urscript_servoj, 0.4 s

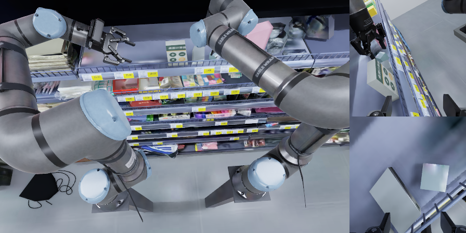R joints -62 -98 -92 -73 90 71, 575 -163 80, 12 6 -99, -68 -72 -13, 69. L joints -65 -90 -94 -121 40 159, 480 165 176, -2 -85 -53, -89 25 -38, 69. Camera -127 23 764, 46 -2 -89, -6 -100 -1
servoj([-1.0873, -1.7065, -1.5981, -1.2722, 1.5771, 1.2357]) # right
rq_move(56) # right
servoj([-1.1337, -1.5680, -1.6390, -2.1187, 0.7026, 2.7703]) # left
rq_move(55) # left

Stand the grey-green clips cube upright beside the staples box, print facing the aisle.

servoj([-1.0966, -1.7339, -1.5298, -1.3804, 1.5178, 1.9332]) # right
rq_move(55) # right
rq_move(56) # left
